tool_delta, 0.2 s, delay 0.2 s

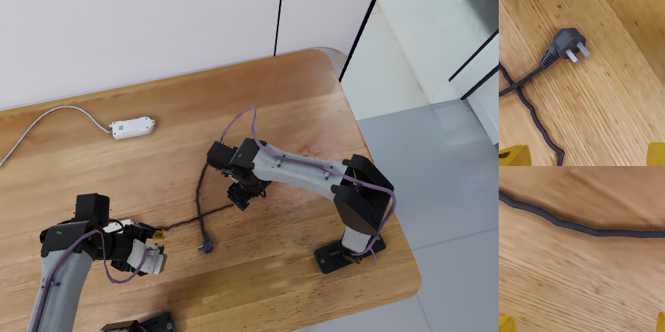R 6 845 251, 4 100 -1, 68 -2 74, 67. L -229 786 90, 53 84 5, -26 22 -94, 55. Camera 942, 0 93 37, 100 0 0

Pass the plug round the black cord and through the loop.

R507520498503501617501 L516464559477462558499
